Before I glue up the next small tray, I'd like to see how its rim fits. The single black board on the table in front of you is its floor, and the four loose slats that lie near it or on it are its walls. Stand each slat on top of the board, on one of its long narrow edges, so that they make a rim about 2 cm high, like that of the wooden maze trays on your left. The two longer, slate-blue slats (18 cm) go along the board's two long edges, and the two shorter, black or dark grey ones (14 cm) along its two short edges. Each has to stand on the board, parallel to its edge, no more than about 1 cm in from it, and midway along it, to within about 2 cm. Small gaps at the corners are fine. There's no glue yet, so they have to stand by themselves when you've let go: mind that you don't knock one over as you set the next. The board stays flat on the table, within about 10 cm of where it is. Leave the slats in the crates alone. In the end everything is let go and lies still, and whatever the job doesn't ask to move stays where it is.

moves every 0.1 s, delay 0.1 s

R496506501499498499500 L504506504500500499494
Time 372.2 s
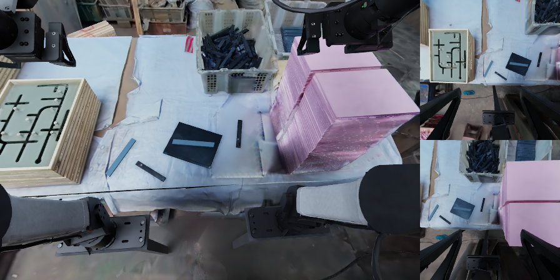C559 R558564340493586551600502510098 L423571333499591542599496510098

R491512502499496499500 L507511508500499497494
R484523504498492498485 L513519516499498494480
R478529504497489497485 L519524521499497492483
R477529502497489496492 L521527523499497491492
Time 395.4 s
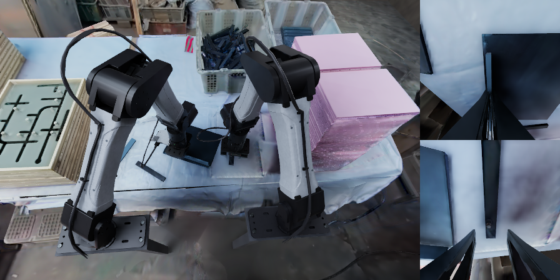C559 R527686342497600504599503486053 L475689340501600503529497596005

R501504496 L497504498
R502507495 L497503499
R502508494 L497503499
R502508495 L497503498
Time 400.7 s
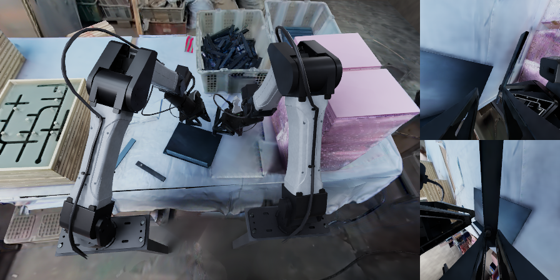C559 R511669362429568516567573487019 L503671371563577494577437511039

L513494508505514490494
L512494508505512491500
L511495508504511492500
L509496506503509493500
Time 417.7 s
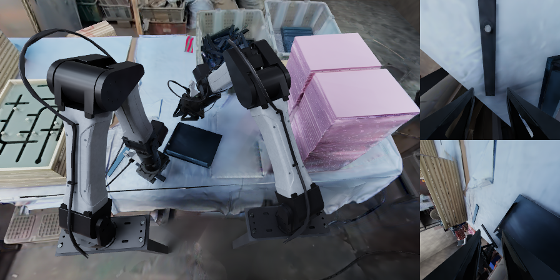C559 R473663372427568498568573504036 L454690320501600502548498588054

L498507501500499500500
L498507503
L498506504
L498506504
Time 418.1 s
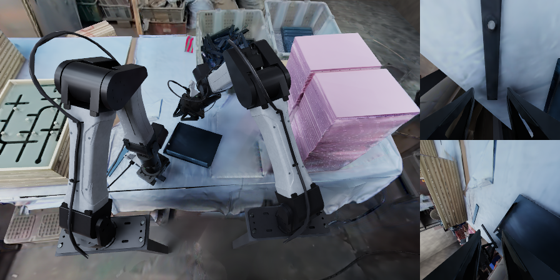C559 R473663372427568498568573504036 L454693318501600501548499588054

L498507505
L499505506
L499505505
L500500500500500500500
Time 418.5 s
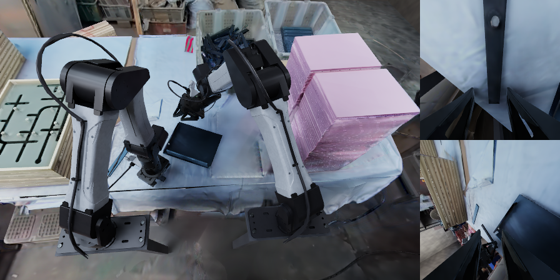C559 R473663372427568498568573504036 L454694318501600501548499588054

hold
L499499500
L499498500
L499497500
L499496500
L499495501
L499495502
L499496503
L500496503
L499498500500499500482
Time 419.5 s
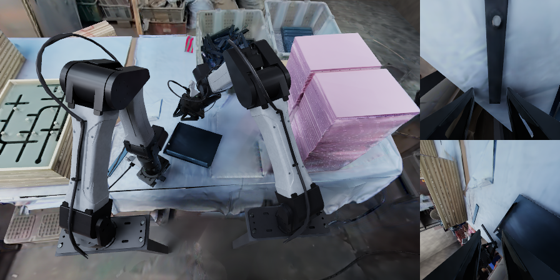C559 R473663372427568498568573504036 L454694318501600501548499588050

L498499497499499500482
L498500498499500500460
L499499500500500500463
L499499500500500500483
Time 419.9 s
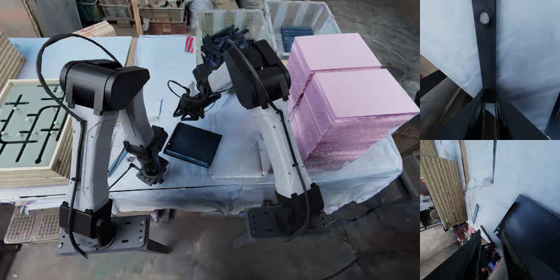C559 R473663372427568498568573504036 L454694317501600500548500588018

L499499500500500500483
L499499501500500500483
L499493501
L499487502
L501473506502500499490
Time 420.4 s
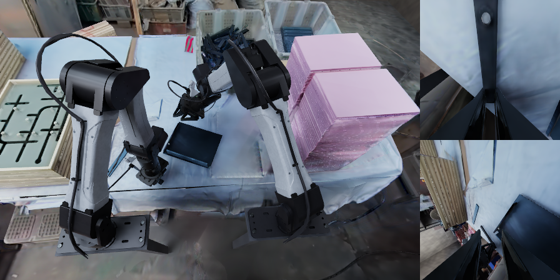C559 R473663372427568498568573504036 L453692314500600497548503588018

L504461514506501498490
L506462522509505495490
L507470526510509493490
L507481526510515491490
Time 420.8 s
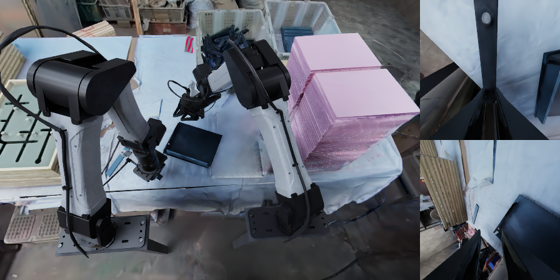C559 R473663372427568498568573504036 L454682320503600505552494585018

L507487526511518489490
L509490528512521488490
L511489530513523488490
L512489530513524487490
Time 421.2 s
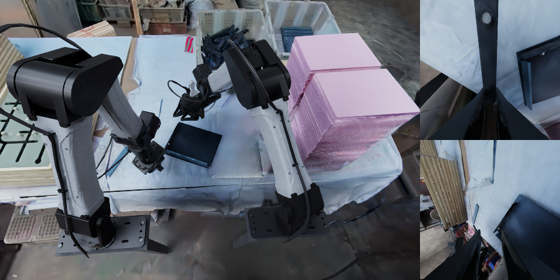C559 R473663372427568498568573504036 L456680327515598513564480574018

L512488533514524487490
L513487536514524486490
L514487539514524485490
L515488540513524484490
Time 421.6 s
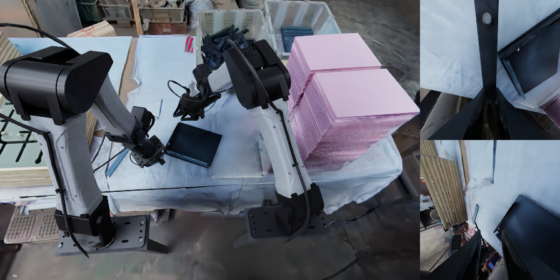C559 R473663372427568498568573504036 L459678335529594518573466560018

L515490536511524483490
L515490534510525482490
L515489534510525481490
L515488534511524481490
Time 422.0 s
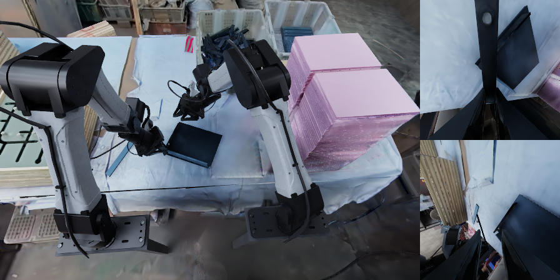C559 R473663372427568498568573504036 L463677345549586514577450540018

L515488532512522482490
L512489527511518485490
L510490524509516487490
L508491522508513488490
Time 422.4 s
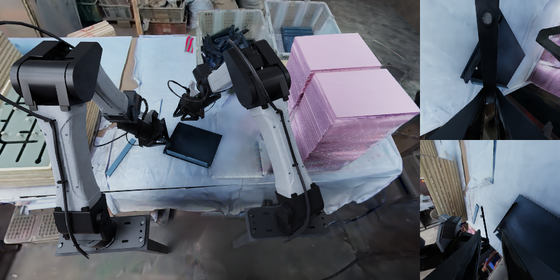C559 R473663372427568498568573504036 L466675350560579510575440526018

L507491521509511489490
L506492520508510490490
L505492518507509491490
L504493519507508491490
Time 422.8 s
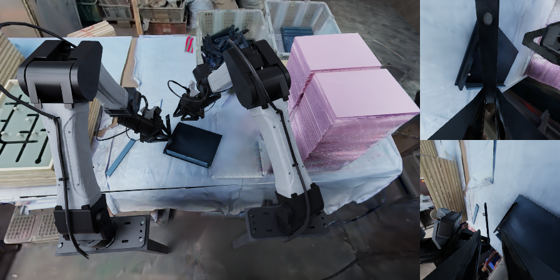C559 R473663372427568498568573504036 L468674354567574505573433517018

L504493519507508491490
L503494516507506492490
L502494514506504494490
L501494511505502495490
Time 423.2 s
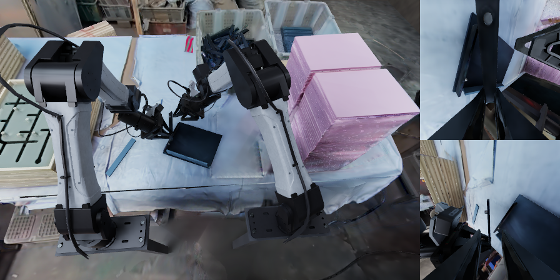C559 R473663372427568498568573504036 L469674355570572504571430512018

L501495511504501496490
L500495511504501496490
L500496510504501496490
L500496509503500496490
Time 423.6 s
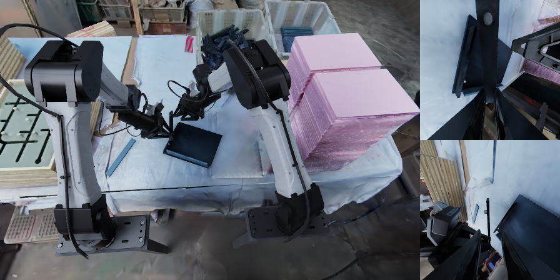C559 R473663372427568498568573504036 L469673357571570505570429510018

L501498504
L501499502
hold
hold
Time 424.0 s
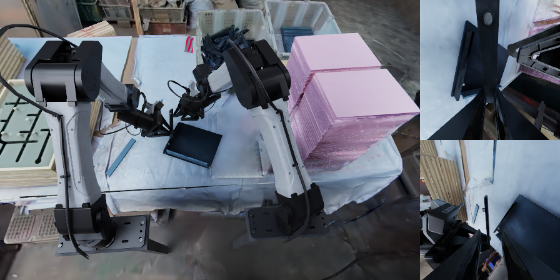C559 R473663372427568498568573504036 L469672358573568505568427509018

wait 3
R494504499501499500500
R487509498
R482513497
R477512498502499499500
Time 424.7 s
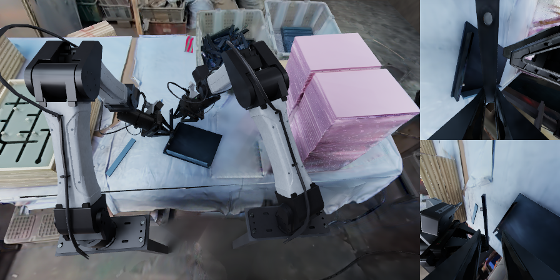C559 R471667370427568496568573505036 L469672358573568505567427509018

R483505502503500499490
R490499507503501499490
R495497509503502500495
R497497510503502500500
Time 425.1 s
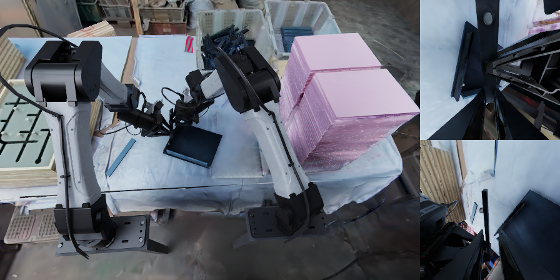C559 R468668369427569495568573505027 L469672358573568505567427509018

R497498508503502500500
R498498508503502499500
R498498506502501499489
R498499504501500500489
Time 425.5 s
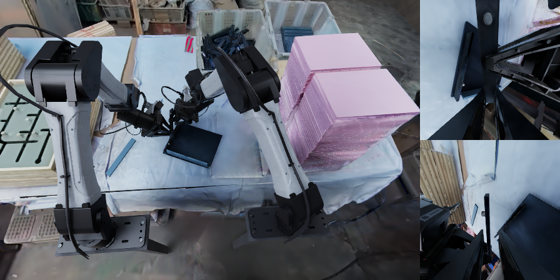C559 R467668371427569498569573506019 L469672358573568505567427509018

R498499502501500500495
hold
R500501498
R500501498
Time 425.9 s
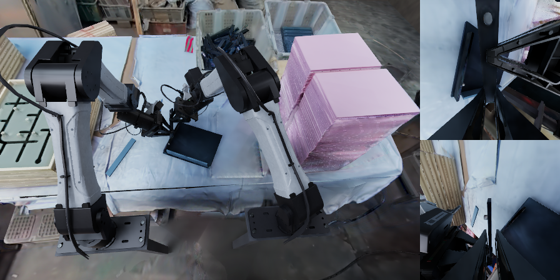C559 R467667371428569499569572506016 L469672358573568505567427509018

R500501498500500500483
R500501498500500500483
R501501498
R502501498
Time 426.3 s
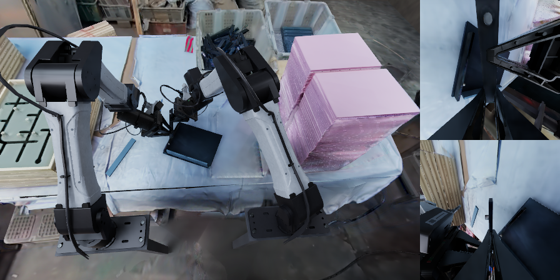C559 R467667371428569499569572507004 L469672358573568505568427509018

R501501498
R502501498 L500499500500500500537
R502501498 L500499500500500500537
R502501498 L500499500500500500526
hold
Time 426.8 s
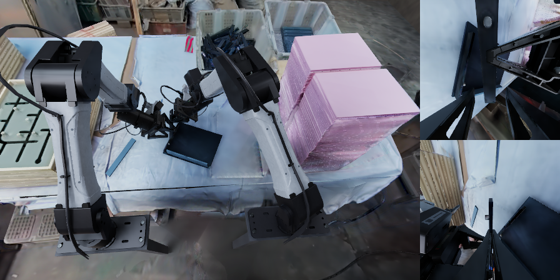C559 R467668371428569499569572506004 L469672358573569505568427509053

L496494500
L491490499
R505499498500501498496 L479485497502502503500
R512500495499502496496 L469480497505504506500
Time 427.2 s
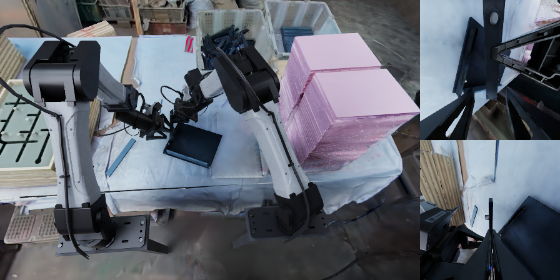C559 R468669370428569498569572506004 L466672355573569502568428515053

R524500492500505490497 L462483497509508511500
R533496493502508486496 L459489497512512516500
R530489500504508487497 L467495497511512516500
R533484506506510487496 L467500493510513518500
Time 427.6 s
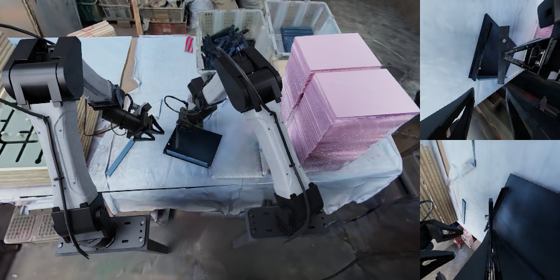C559 R475674362437577497577563499004 L455670352566575501574434509053

R538486505505511485496 L464502489509513519500
R538489503504511485496 L465502486507512518500
R540491503504511484496 L464504481505513519500
R543492500504511482496 L463506478504514520500
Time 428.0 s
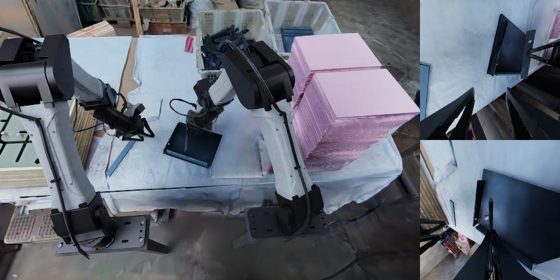C559 R487674358450587502586550492004 L444673349553585500585447496053

R541491501503511483496 L466504479503513519500
R542491500503511483496 L464504479504513519500
R543492500503512482496 L462504479504513520500
R541492500502511483496 L464504481504512519500
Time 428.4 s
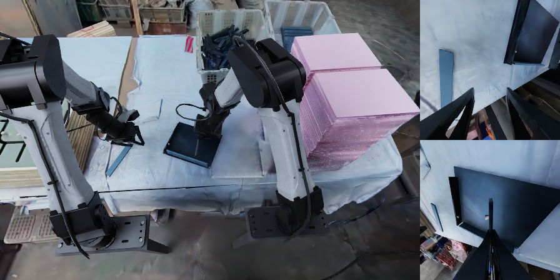C559 R499675354465594504592535483004 L434676343539592497591461487053

R542492499502511482496 L463504480503513520500
R544492498502511482496 L462504479503513520500
R542492499502510483496 L465502480502512519500
R539494501502510484496 L464503480502512519500
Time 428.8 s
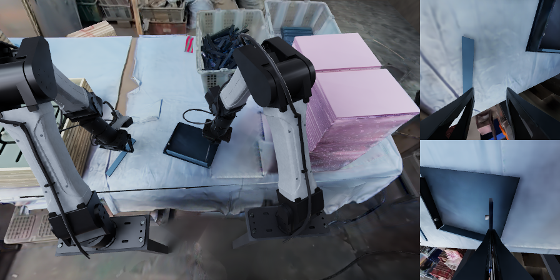C559 R510677349481598503595519474004 L423679339523597498595477477053

R534496502502509485496 L466504481502512518500
R530496502502508486496 L469504481501511517500
R522494504503506490496 L478500484500509513500
R514498507503505492496 L485502488499507510500
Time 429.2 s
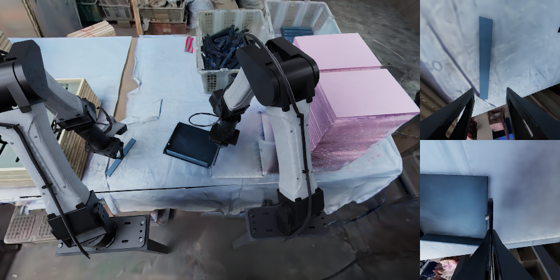C559 R516678347491600502594509468004 L416682335511599499595490469053

R507501508503504494496 L488505491499506508500
R504503509503503495496 L490507491499505507500
R502506508502502495496 L493510487498504505500
R501507508502502495496 L496512483497503504500
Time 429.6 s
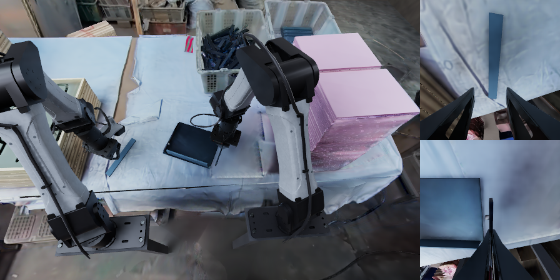C559 R518679347494600502594506466004 L412683337506600503594496466053

R500504510502501496496 L499511482496503503500
R498502511503501497496 L500511484495503503500
R496503512503500498496 L500511486496502502500
R495505511503500497496 L500512487496502502500
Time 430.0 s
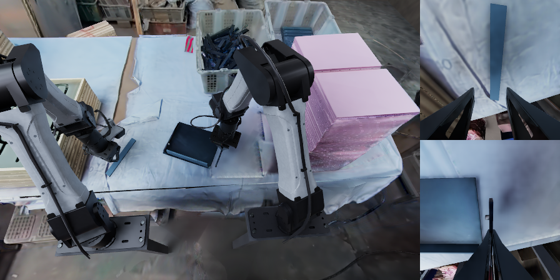C559 R518681347495600501593505465004 L412686336505600502594496465053

R495504511503500497496 L500509489497502502500
R496501510504500498496 L500506490497502502500
R498499511504500498496 L500504491497502502500
R499498510503500498497 L500503491497502502500
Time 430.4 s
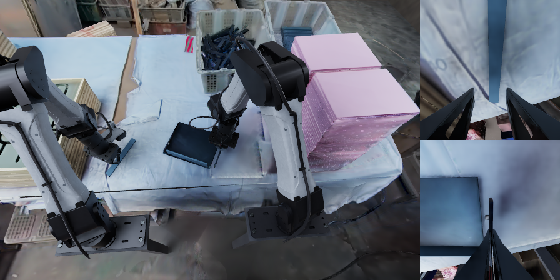C559 R516683348495600502594505465004 L412687335505600501594496465053

R500498508503500497496 L499503491497501502500
R500498508503500497496 L499503491498501502500
R500499507502500498496 L500503491498501502500
R500499505 L501503492
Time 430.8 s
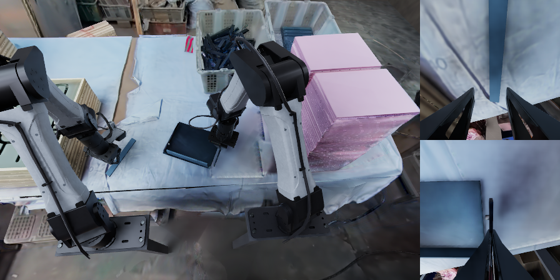C559 R516682350496600504594505465004 L412688334503600500593497465053

R501500502 L501502494
L501501497
hold
hold
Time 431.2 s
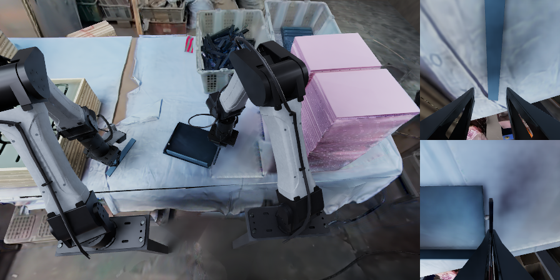C559 R516682350497600505594505465004 L412688332503600499593497464053

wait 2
R498500502 L501500501
R496500504 L502502501
R493501508 L503505500
R491502508 L504507499
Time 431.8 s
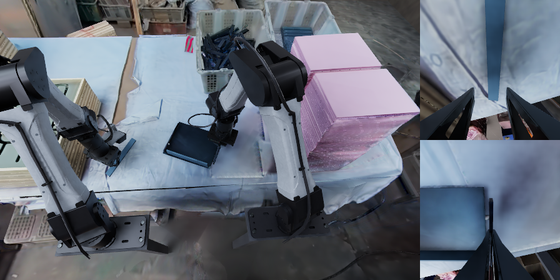C559 R515682352497600505594505465004 L412689333502600500593498464053

R492502506 L504507498
R493503503 L504507499499501499500
R495503502 L504508500
R496503502 L504507501
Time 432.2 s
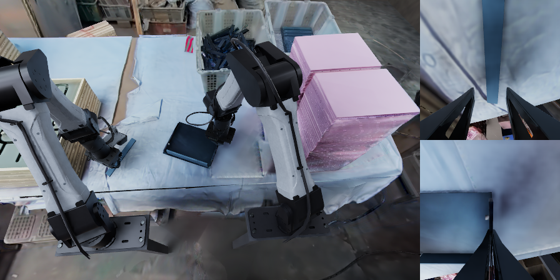C559 R513683354497600505594505465004 L412691332503600499593497464053

R498503500 L504507503
R498503500 L503506504
R499504499 L503506504
R498504500 L503504505
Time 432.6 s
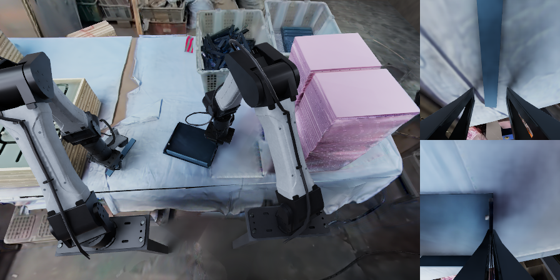C559 R513685354497600504594504465004 L413694331503600498593496464053

R498503500 L502502506
R498502500 L502500507
R498500500 L502500507
R498500501 L502499507
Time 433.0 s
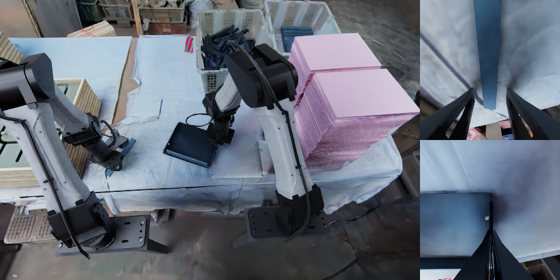C559 R514686353497600504594504465004 L413694331503600498593496464053

R498500501 L502499507
R498500501 L501499507
R498500501 L500499506
L499499506
L499500504
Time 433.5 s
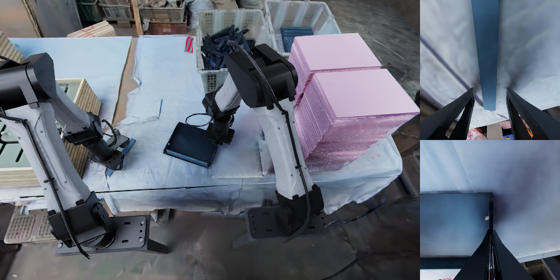C559 R513685354497600504594504465004 L413694332503600498593497463053

L500500502
hold
hold
R498501500 L502502498499500500483
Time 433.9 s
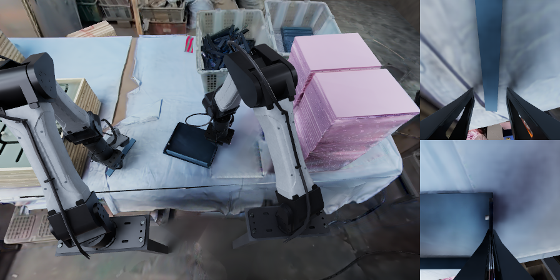C559 R513686354497600504594504465004 L413694332503600499593497463049

R497503501 L502504496499500499483
R498503500500500500540 L502504496499500499460
R499502500500500500540 L501503497499500499463
R500500501500500500531 L502503495499500499480
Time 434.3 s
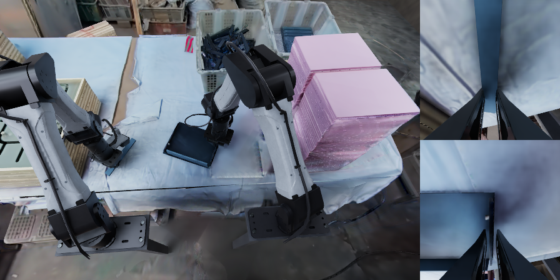C559 R513686354497600504594504465044 L413694332502600499593497463021

R500500501500500500508 L502503495499500499480
L502503495499500499480
L502503495
L502503495
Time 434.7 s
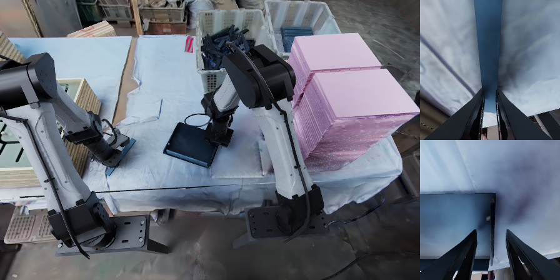C559 R512686354497600504594504465049 L413694332502600499593497463021

L502503495
R500499499 L502497495
R500498499 L502491496
R500490499 L503477498
R500482500 L503463501500499499490
R495473504501498503500 L511459512502496496490
R488463511503497507500 L520462519502494492490
R477462520505495512500 L532475523500491488490
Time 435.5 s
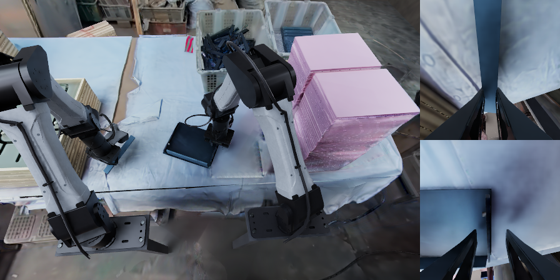C559 R513683353498600502594503465049 L417685331507599493593491465021

R470467524505492516500 L536481530501489486490
R472475522504492516500 L530484530502489488490
R470476521504491517495 L533487526501489486490
R467476523504490519494 L536490523498488484490
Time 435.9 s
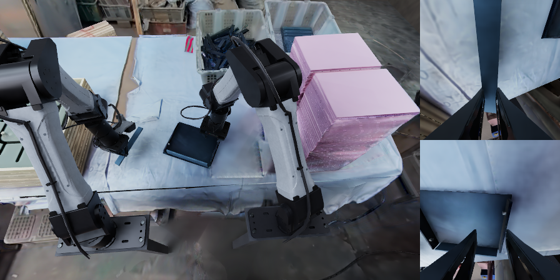C559 R504678359483599505595517473046 L428680341522597493594477475022

R470477522504491518500 L534494519498489485490
R470478523503491519500 L536494519498489484490
R471481523503490519500 L539493519497489483490
R474484521502491518500 L535493518497490484490
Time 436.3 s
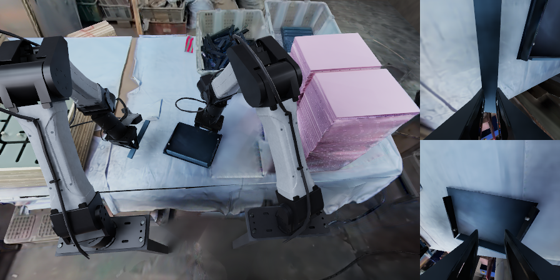C559 R496672365469595507593532481044 L437679346534594493592465483022

R475488517501491518495 L537492520498489483490
R473490516501490518495 L538492520498489482490
R476490516501491517500 L535492518498490484490
R474487518502490518500 L537491518498490483490
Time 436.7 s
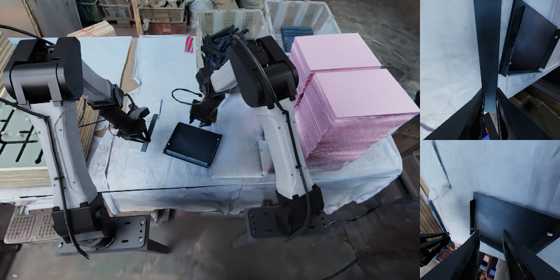C559 R488670371454589505588546489040 L448678352548588495587452492022

R474486519502490519500 L538490519498490482490
R476487517502491518500 L535491518499490483490
R479488514501492516495 L532491517499491485490
R483489511500493514495 L527491514499492486490
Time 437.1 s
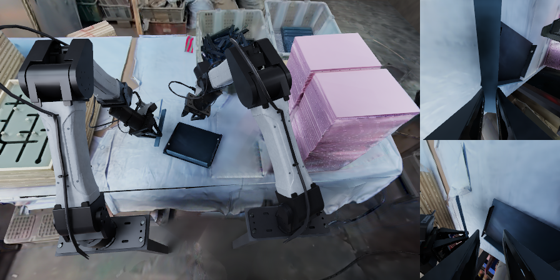C559 R480667377441581503581559497038 L458676357560580499580440500022

R486489510500493513500 L523492513499493488490
R489491508500494511500 L519493511499494490490
R492492507500495509500 L516493509498495491490
R494493505500496508500 L513494508499496492490
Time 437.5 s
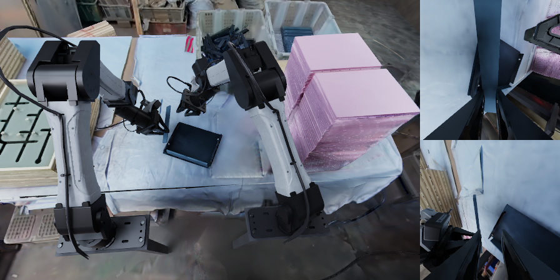C559 R475665380434575501575566501036 L464675360567574502574433506022

R496493504500496507500 L511495507500497493490
R496493505500497507500 L510495507500498494490
R496494506500497507500 L511495506500498494490
R496494505500497507500 L511495507500498494490
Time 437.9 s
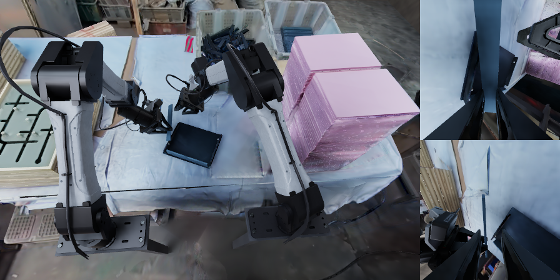C559 R473664381431572500572569503036 L467675362570571504571430508022

R499495504500497506500 L508496505500498495490
R501495502500498504500 L505497504500499497490
R502496502500498504500 L503497503
R503496502500499503500 L502497502
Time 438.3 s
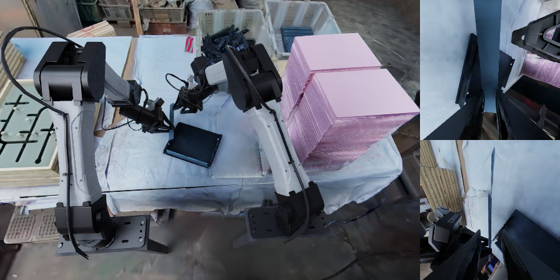C559 R472664382429570499570571504036 L469674363571570505569429510022

R503496502500499503500 L502497502
R503496502500499503500 L502497502
R503497502 L501497502
R501498501 L501498502
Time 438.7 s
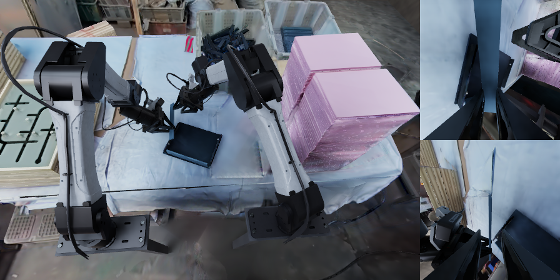C559 R473664382428569499569572505036 L469674363572569505569428510022

hold
hold
hold
hold
